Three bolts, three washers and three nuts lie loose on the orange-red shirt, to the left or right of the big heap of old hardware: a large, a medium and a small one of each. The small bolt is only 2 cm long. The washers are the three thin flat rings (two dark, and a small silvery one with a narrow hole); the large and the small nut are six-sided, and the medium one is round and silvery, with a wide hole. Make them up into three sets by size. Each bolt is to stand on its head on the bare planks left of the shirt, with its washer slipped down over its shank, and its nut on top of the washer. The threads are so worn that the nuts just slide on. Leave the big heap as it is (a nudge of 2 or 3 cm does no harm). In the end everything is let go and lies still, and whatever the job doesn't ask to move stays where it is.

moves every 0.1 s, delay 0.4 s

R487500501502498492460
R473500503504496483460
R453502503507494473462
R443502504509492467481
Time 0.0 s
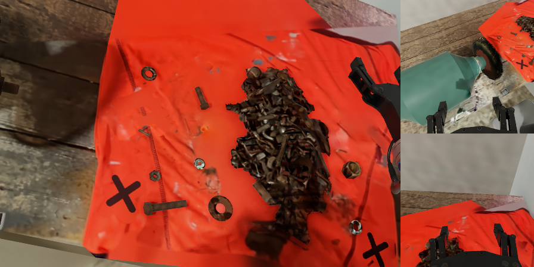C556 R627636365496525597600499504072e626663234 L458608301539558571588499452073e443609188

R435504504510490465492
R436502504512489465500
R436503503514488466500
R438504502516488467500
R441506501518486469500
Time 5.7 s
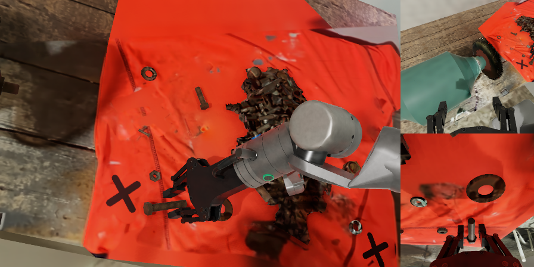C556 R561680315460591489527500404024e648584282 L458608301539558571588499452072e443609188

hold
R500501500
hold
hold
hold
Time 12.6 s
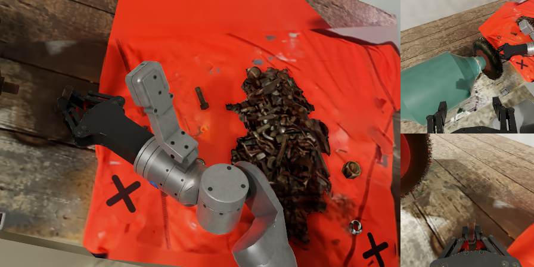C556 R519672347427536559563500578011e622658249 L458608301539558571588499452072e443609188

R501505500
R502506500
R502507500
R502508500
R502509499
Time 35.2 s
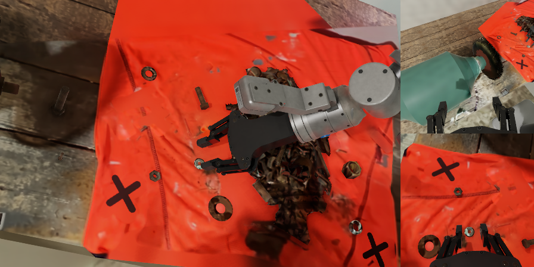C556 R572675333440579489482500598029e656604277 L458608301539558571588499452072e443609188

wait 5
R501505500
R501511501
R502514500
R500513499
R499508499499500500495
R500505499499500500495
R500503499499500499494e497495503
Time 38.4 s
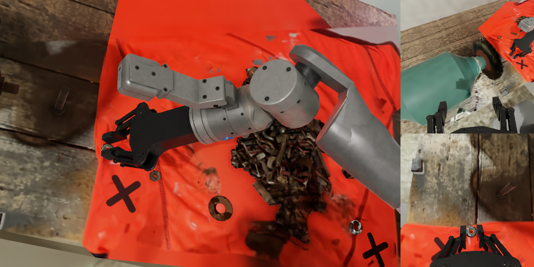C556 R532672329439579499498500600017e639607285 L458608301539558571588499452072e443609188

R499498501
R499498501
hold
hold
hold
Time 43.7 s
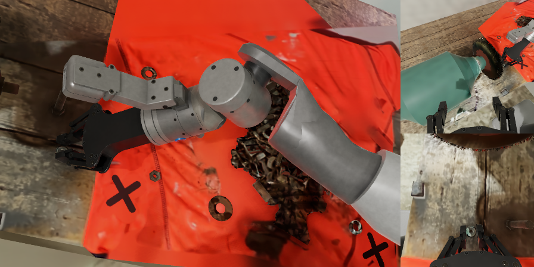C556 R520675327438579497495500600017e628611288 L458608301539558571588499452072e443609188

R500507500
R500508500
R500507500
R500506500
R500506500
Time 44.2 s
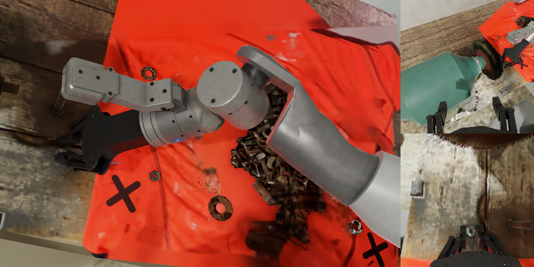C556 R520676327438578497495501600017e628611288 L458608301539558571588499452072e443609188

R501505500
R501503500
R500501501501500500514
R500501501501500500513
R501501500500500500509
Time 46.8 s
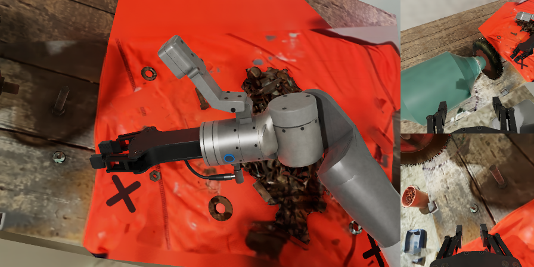C556 R533670326422562501542551575029e645628274 L458608301539558571588499452072e443609188

R543500501517524465500e506466517
R542501496523526470500e504478511
R536501494526525478500e498489507
R517509493518514489500
R505518499510507495500
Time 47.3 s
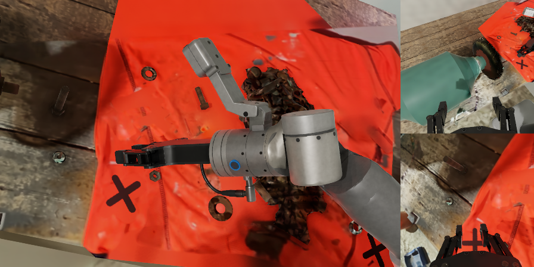C556 R543670328446581524578537550029e648628272 L458608301539558571588499452072e443609188

R501514500504503498500e495498503
R500507498e498493504
R501498503
R501498502
R500498502
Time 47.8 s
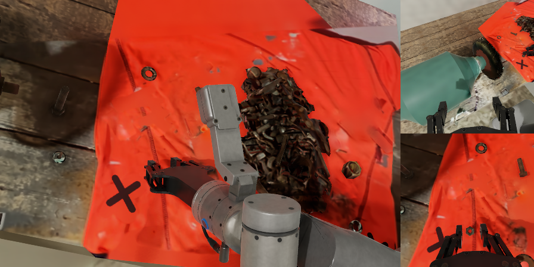C556 R556673328482579559596501528029e647625275 L458608301539558571588499452072e443609188

R500498502
hold
hold
hold
R500504500500505500500
R499508500500509500500
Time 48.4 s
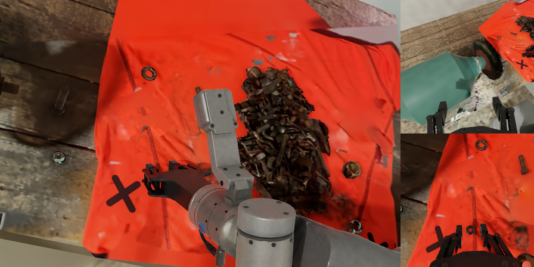C556 R556675327483579559596500528029e647622276 L458608301539558571588499452072e443609188

R498510498499506500500e488475517
R500506501501503499500e492478513
R501505503
R499507500
R499505501500500500495e496486506
R499504500499500500495e496481508
R500501501500499499494
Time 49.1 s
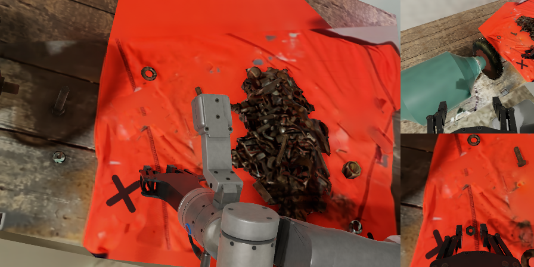C556 R556678327488579560598501518029e643617280 L458608301539558571588499452072e443609188

R500500500500499499494
R499500499500500500494
R499500500500500500494
R500500500500500500494
R500501500500500500494
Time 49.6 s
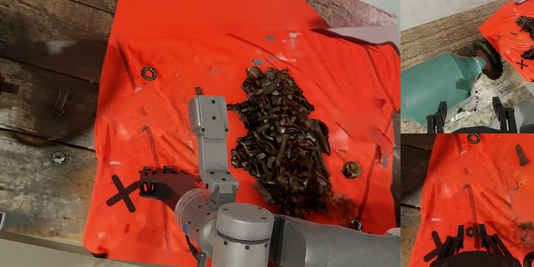C556 R556680328489579560598500518023e642612283 L458608301539558571588499452072e443609188

R500500500500500500494
R500500500500500500494
R500501499500500500495
R498489500501498501507
R496478500501495501500
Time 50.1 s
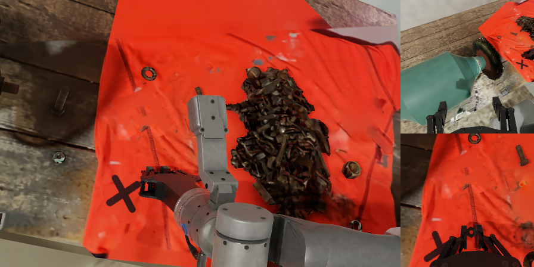C556 R555680328489579560598500518015e642611283 L458608301539558571588499452072e443609188

R486479502503483503500e514472500
R477487503505471505500e520472496
R477494503505466504500
R476497502504465503500
R475497504503465501500
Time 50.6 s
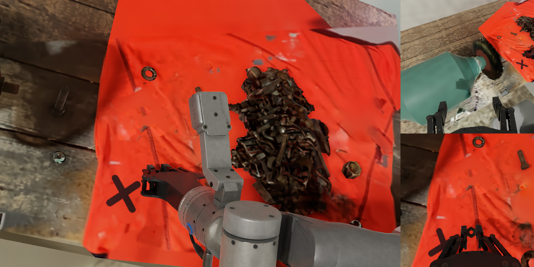C556 R553675327483578560597502526014e644609283 L458608301539558571588499452072e443609188

R475498505502465499500
R473496505502465497500
R472496504502464495500
R471495504502466493500
R473496505502468492500
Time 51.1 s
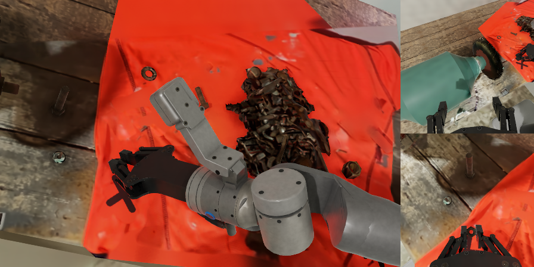C556 R537673326444572540561504579014e648598282 L458608301539558571588499452072e443609188

R476503505502479495500
R481510506501490497500
R490509502500496499500
R497504501
hold
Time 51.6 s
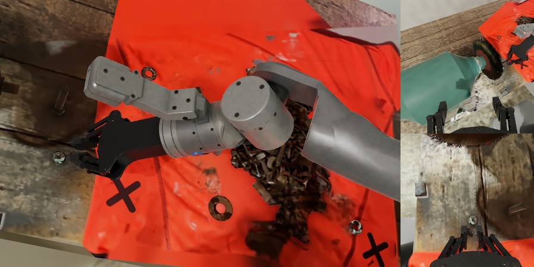C556 R523672326437578503505501600014e632589289 L458608301539558571588499452072e443609188

hold
hold
hold
R501501500
R502502500
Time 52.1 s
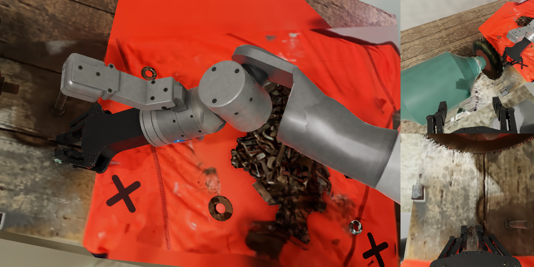C556 R519674327438579499499500600014e624589291 L458608301539558571588499452072e443609188

R501503500
R501503499
R500502500
R500502500
R500502500
R499503500
R499505500e501509500
R499507500e501511500
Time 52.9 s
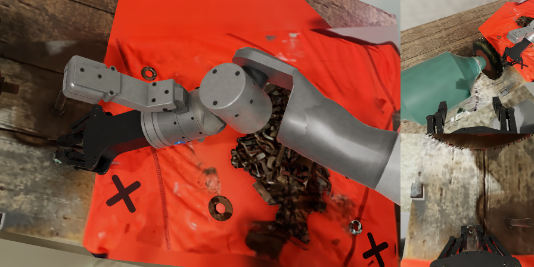C556 R520675327438579499499500600014e625590291 L458608301539558571588499452072e443609188

R500500500500500500500
R500500500
R497496501
R498498500
R498498500
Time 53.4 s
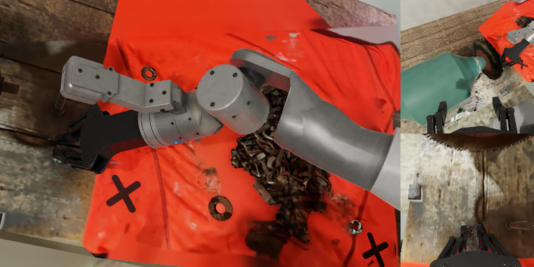C556 R519676328438578500499499600015e625592291 L458608301539558571588499452072e443609188

R498498500
R498500499
R499503498
R499505498
R500506497
R500505498
R500502498
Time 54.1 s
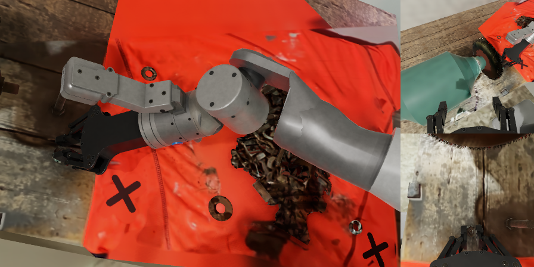C556 R520677328438578500499499600015e625593291 L458608301539558571588499452072e443609188

hold
hold
hold
hold
R500501500500500500514
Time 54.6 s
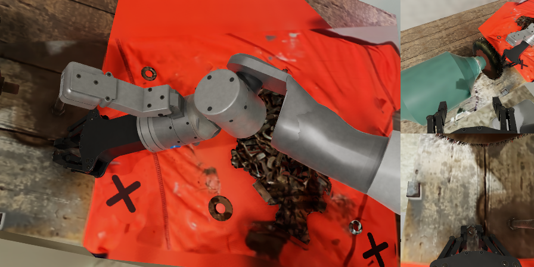C556 R519678327438578499498499600015e625594291 L458608301539558571588499452072e443609188

R500501500500500500513
R500500500500500500510
hold
hold
hold
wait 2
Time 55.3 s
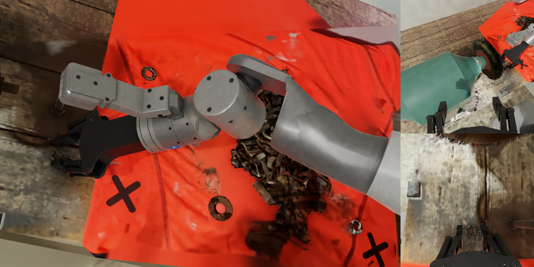C556 R519678327438578499498499600027e625593291 L458608301539558571588499452072e443609188

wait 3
R506492501500501500500
R512483502
R523482515499513499495
R531487525499523498495
R540493531499530497494
R542495534498533497500
R544498534497534496500
R545498534496534496500
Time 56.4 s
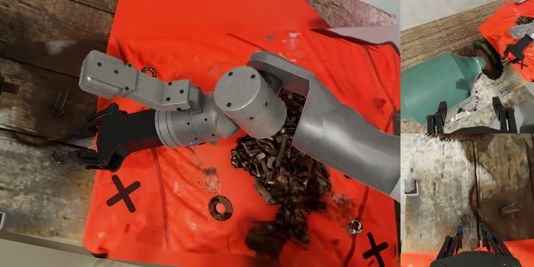C556 R526674331439579507511500599025e631591289 L458608301539558571588499452072e443609188

R547496534495533495500
R549496535494533495500e505509498
R549495536492533494500e496504501
R548496534490533493500
R531504526493522494500
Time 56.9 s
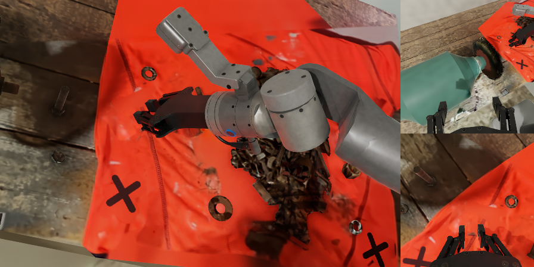C556 R550673348459585534566501575021e642594285 L458608301539558571588499452072e443609188

R515513518497511497500
R505513507498504499500
R502507501
hold
hold
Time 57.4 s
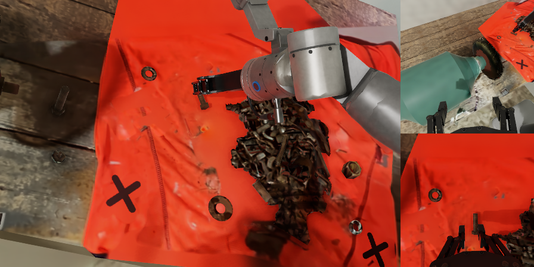C556 R572673363487592536594500534021e640595286 L458608301539558571588499452072e443609188

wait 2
R499504499
R500508500
R501510501
R501510501
R500509500
R500508500e500511499
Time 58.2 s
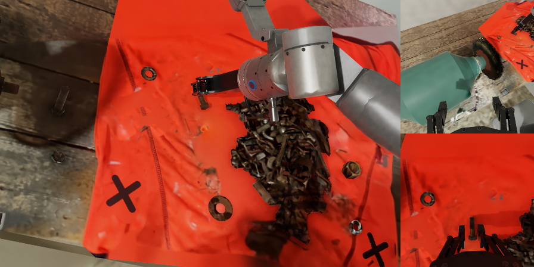C556 R573676363488593535595500532021e638597287 L458608301539558571588499452072e443609188

R500506501501500500495e501510499
R499503500500500501495
R501502500500500500491
R502502500500500500492
R501501500500500500493
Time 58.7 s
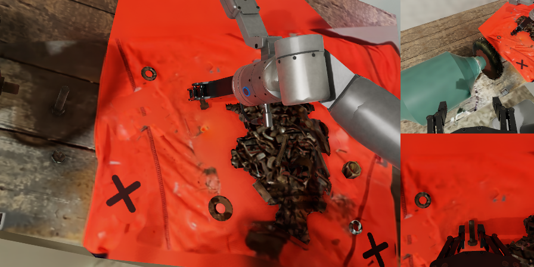C556 R573680364488593535595500532020e638600287 L458608301539558571588499452072e443609188

R502500500500501500495
R502500500500501500495
R501500500500500500495
R500500500500500500495
R500500500500500500505
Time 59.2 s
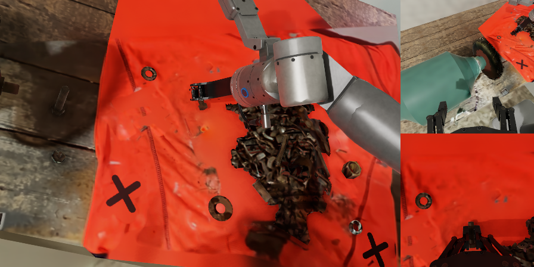C556 R573681364487593535595500532008e638601287 L458608301539558571588499452072e443609188

R500494497500494500500
R500488493500488500500
R500489488500477500500
R500494484501469500500
R503499480500467499500
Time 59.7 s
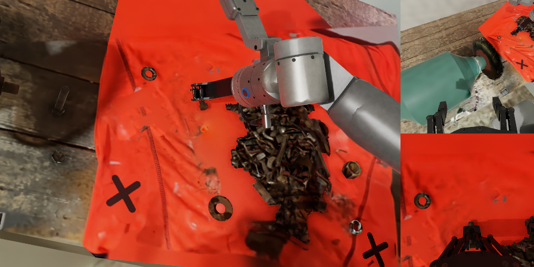C556 R573681363487593535594501534008e639601286 L458608301539558571588499452072e443609188

R502499479500467499500e506469498
R502498480500466499500e500465500
R506497482501465498500
R504498483501466499500
R503498483501466499500
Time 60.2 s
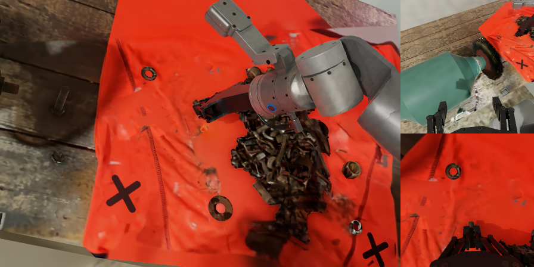C556 R571679355471592525568501573008e644596284 L458608301539558571588499452072e443609188

R503498483500466499500
R502498483500466499500
R502499483501467499500
R502499482501466500500
R501499482501466500500
